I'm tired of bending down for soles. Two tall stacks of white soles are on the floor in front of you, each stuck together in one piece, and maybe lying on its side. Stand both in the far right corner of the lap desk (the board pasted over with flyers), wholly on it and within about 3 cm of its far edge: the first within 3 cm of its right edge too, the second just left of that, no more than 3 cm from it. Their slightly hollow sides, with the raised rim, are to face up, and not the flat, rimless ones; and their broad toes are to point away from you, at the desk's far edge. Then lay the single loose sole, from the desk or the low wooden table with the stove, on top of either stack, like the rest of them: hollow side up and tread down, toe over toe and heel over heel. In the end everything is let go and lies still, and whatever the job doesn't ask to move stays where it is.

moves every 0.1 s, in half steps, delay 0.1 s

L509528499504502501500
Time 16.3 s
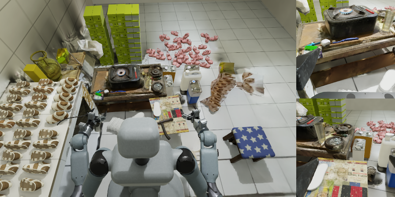C557 R570760400472527592596498530101e586770245 L405761397523526594597499476101e401773241

L519556500508506503500
L524580497504506499500e514484471
L512554496e504488482
L512556496501504498500
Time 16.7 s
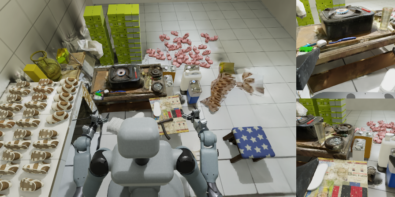C557 R570760400472527592596498530101e586770245 L409771396526522594596502473101e404771238

L517560499506506500500
L522580497504506499500
L513554498
L517552499502504501500
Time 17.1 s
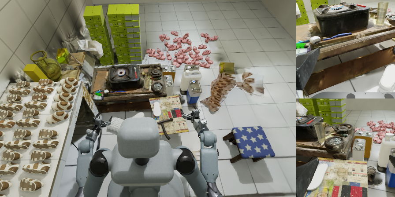C557 R570760400472527592596498530101e586770245 L412781396530518594595504469101e406771236

L527558503508506503500
L531574502506506500500
L518548502
L523544506501504503500
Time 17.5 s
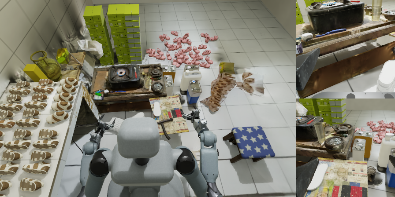C557 R570760400472527592596498530101e586770245 L418793397533514593594506466101e408774238

L538546513504506506500
L546560515503506503500
L527538509
L532532513501502503500
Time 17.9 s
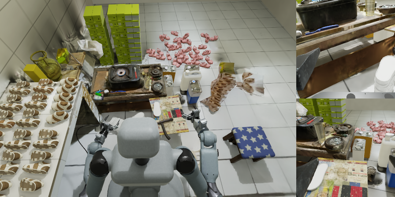C557 R570760400472527592596498530101e586770245 L425800399536512592592511462101e410777241

L546534522504504508500
L559540524504506506500
L535526516e494508517
L537524516499502504500e490508518
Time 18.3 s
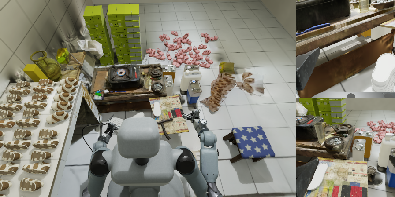C557 R570760400472527592596498530101e586770245 L433807402538512592590516460101e411780245

L549528523499506508500
L563530525499508508500
L537520516
L538518519496504505500
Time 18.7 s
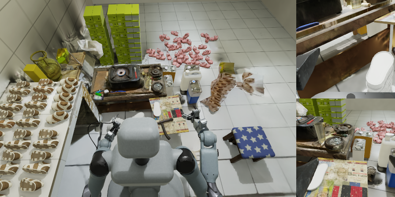C557 R570760400472527592596498530101e586770245 L443812406541514590588520457101e411783250

L550528527494506511500
L563526532494508511500e489518545
L540516520496504505500e484508528
L538518519491508508500
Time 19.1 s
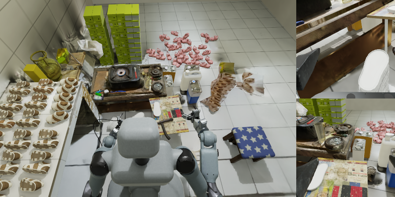C557 R570760400472527592596498530101e586770245 L452816411543520588585524453101e410786256

L549530525485512514500
L551520530487514513500
L535526522482516511500
L520538517475518513500
